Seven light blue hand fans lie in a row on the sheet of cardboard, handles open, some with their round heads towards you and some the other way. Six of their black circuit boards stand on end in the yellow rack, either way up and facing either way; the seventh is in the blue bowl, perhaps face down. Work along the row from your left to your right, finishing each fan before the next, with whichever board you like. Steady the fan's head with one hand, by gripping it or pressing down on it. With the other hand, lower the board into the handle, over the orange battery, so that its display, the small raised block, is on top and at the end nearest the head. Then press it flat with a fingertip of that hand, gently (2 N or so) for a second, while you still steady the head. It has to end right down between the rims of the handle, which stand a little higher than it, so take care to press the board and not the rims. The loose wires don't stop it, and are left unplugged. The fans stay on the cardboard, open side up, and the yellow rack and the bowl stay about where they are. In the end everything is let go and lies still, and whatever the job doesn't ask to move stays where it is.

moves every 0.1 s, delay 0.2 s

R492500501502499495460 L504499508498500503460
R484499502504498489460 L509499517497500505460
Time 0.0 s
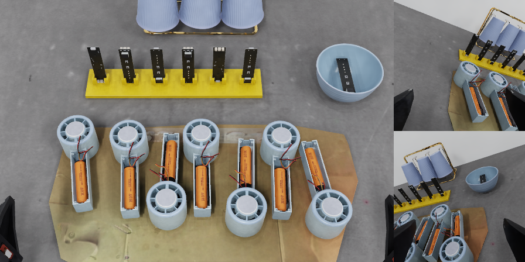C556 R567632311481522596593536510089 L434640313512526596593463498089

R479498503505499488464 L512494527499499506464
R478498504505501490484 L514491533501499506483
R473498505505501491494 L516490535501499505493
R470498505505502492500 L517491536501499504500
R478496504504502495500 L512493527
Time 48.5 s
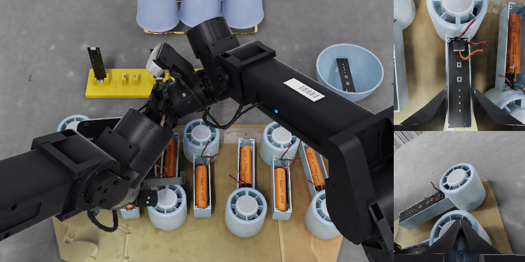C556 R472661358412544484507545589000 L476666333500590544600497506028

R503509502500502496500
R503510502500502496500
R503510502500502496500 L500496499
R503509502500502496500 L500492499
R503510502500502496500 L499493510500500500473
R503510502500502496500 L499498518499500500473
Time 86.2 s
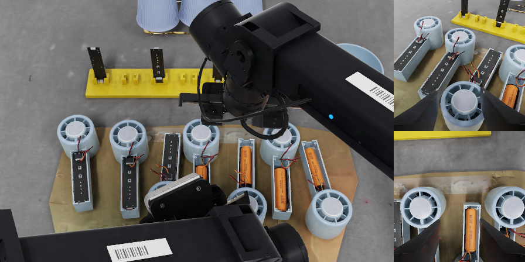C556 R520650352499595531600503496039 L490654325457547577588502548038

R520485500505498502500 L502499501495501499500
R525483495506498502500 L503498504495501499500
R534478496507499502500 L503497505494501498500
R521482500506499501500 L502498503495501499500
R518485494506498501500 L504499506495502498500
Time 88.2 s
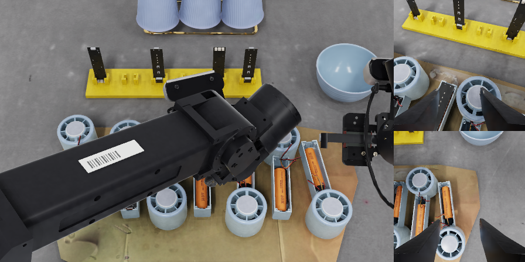C556 R557635333496585553600506498039 L500653356474568569595506530038

R501492501503499500500 L517505529499508498500
R500494501 L517507537499508497500
R500496501 L511506524499506498500
R505499493504500499500 L513506523500507498500
R510500485506501498500 L517506528501509498500
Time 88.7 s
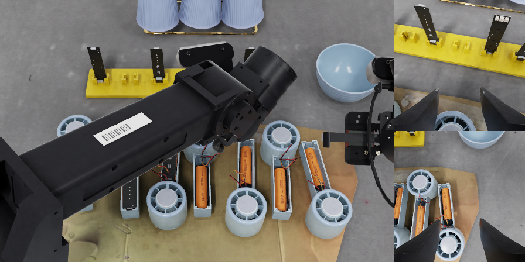C556 R557634333496584555600506499039 L504655368481570569597505522038

R512501482507501498500 L516508531501509498500
R509502486505500498500 L512507525501508499500
R506504492505500498500 L511507519502508499500
R504506496505500498500 L511507516502508498500
R503505498505500498500 L510508515503507498500
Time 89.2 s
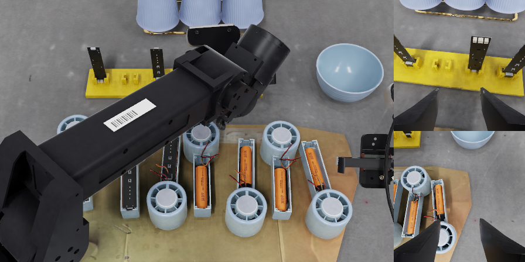C556 R562635326498578563600503499039 L509657380490568572599504510038

R502504499505500498500 L508507512502506498500
R502503499504501498500 L508506510502506499500
R502503499503501498500 L508507509502505499500
R502503499503500499500 L507507508501505499500
R502504499503500499500 L507507508501505498500
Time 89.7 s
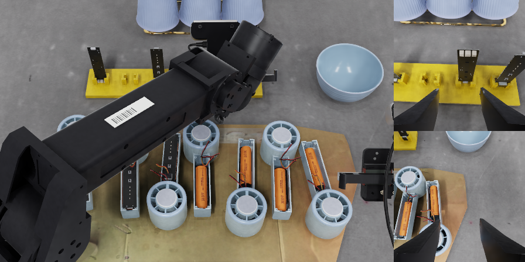C556 R563636325501574568600500498039 L510659384496566575600503503038

R502503499 L507506508501504498500
R502502500 L506505506501503499500
L506504503
L506501502
L505501502
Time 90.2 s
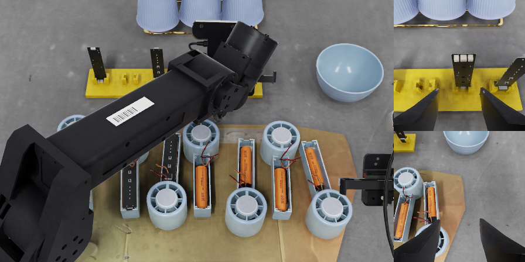C556 R563637325501572569600500498039 L511661386498566575600504500038

L505502502
L505502501
L504502501
L503502500
hold
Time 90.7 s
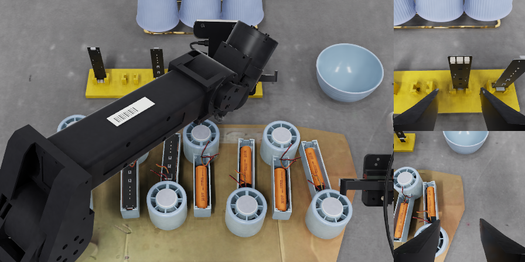C556 R563637325502572569600500498039 L512661387499566575600503499038

hold
hold
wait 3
L500507506501500499500
L500515513503500498500
L498517515503500498500
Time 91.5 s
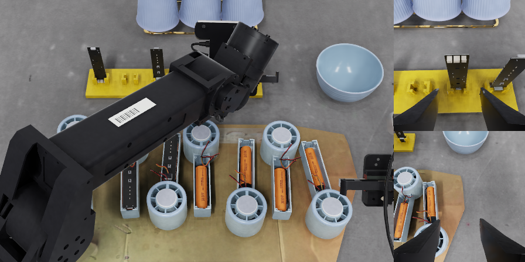C556 R563637325502572569600500498039 L512662387500565576600502498038

L497513514
L498506509
L499502505501500499500
L499500503501500499471
L498500502501499500471
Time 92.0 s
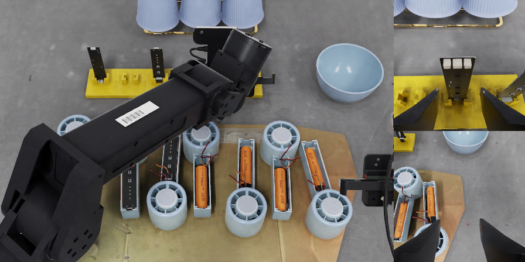C556 R563637325502572569600500498039 L512667392502563578600500498038

L498501501500499500483
L499501500500500500490
L498501500500500500490
L498501500500500500490
L499498500
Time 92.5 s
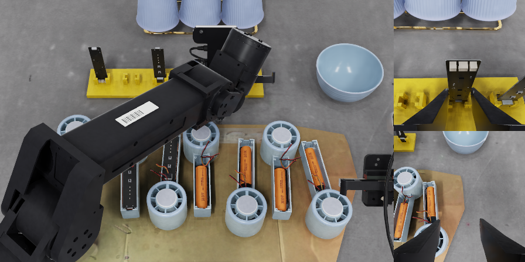C556 R563637325502572569600500498039 L512667392502562578600499498019

L499496500
L499492500
L499488501
L499482501
L499476501
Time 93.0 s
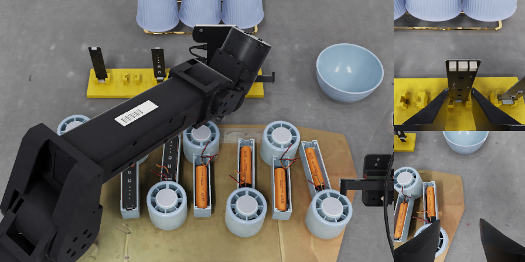C556 R563637325502572569600500498039 L512666392501563578600500498019

L499481501
L499489500
L499496500
L500497500
L500497500
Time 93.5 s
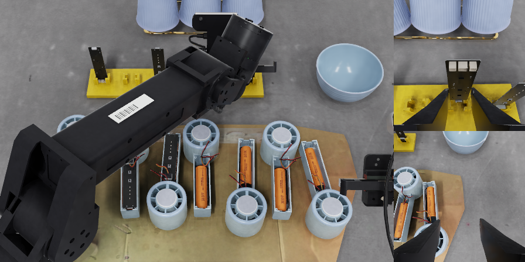C556 R563637325502572569600500498039 L512661392502563578600500498019

L500496501
L500496501
L500496500
L500498500
hold
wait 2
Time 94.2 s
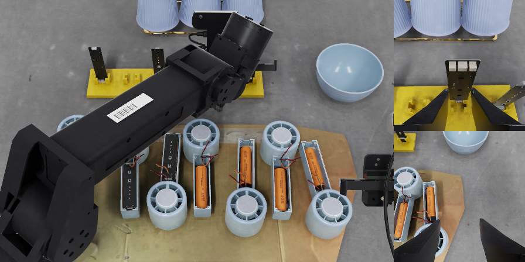C556 R563637325502572569600500498039 L512660392502563578600499498019

R497499500502494503500 L500498498501506497490
R494499500503488507500 L501494495501513493490
R488498502503483510500 L503488492503518489490
R483498503503482510500 L504485489504519488490
R478497503503481510500 L507486482504520488490
R476497502504482509500 L507487477504520489490
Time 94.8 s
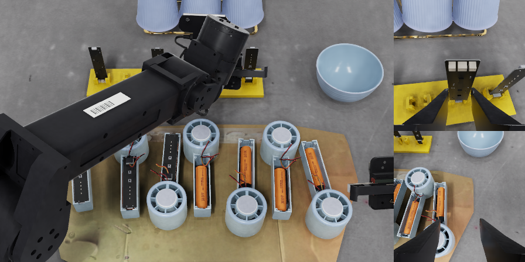C556 R560637326480568570598512517039 L511658387525561575597488477019

R474497503504482510500 L506486472504520489490
R472496504504482510500 L504486469504520488490
R470495504504482510500 L504486466504520488490
R468495504504482510500 L503486464504520489490
R468496504503483510500 L503486463504519489490
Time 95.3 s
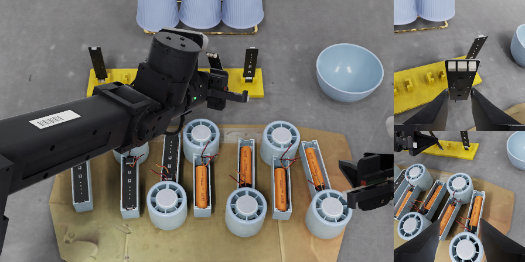C556 R549636327454560565588524541039 L511655374553553566584474453019

R468495503503483510500 L503485462504519489490
R478495502503488507500 L503489475503513492490
R478494502503488507500 L503489474503513492490
R474494503504486508500 L500490467503515491490
R479495502503489506500 L501490475502513493490
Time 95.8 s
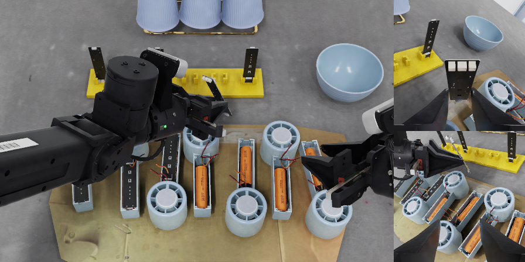C556 R536635329431549553571534561039 L510650357576541551564464432019

R478494502503488507500 L502488474503514492490
R473494503503486508500 L501489467503516491490
R469494503504483510500 L501488461503519490490
R472493502504483510500 L501487464503519490490
R482494501503488507500 L501490477503514493490
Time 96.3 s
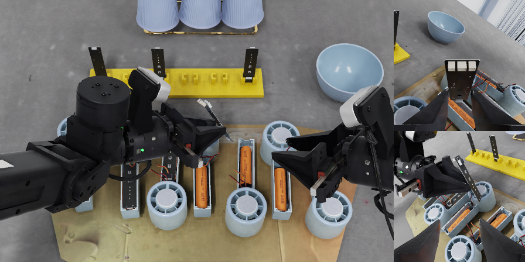C556 R526634331418539541555539574039 L510647345589530534544459420019

R484495500503489507500 L502492480503513493490
R483496501503489507500 L502493479502513493490
R484497500502489507500 L502494479502513493490
R486496499502489506500 L502495483501512493490
R487497499502489506500 L503495486501512493490
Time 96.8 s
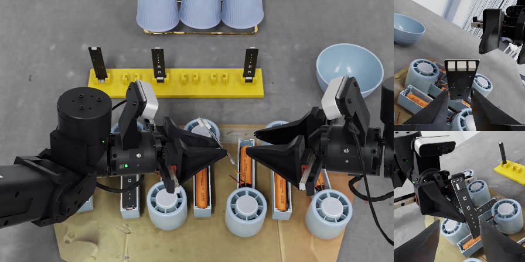C556 R518633332407527525535540585039 L511643334598517514520459411019

R489498499502490505500 L502496487501511494490
R491498499502491505500 L502496488501509495490
R494498499501494503500 L501496493500506497490
R493499498501493504500 L503497494500508496490
R492500498501490506500 L504498493500511495490
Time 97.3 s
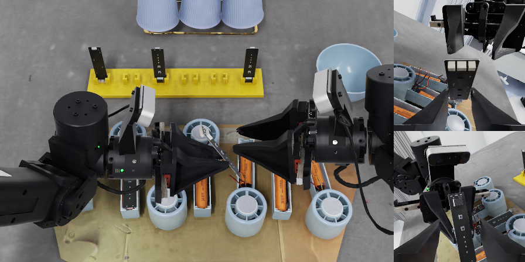C556 R514632332403521515523540589039 L511642330599510502506459409019

R491500498502488507500 L505497492501513493490
R494499498501492504500 L503496494501509495490
R497499498500496502500 L501497496501504498490
R498500498 L500498498
hold
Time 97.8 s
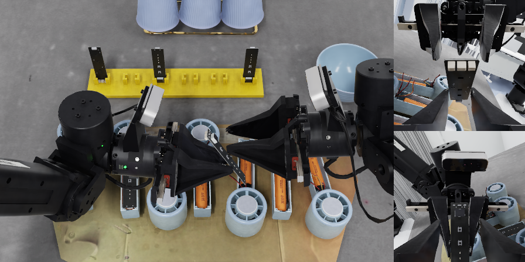C556 R512632332401514505510539592039 L513642329599503490492460409019

R499501499
R499502499
hold
hold
hold
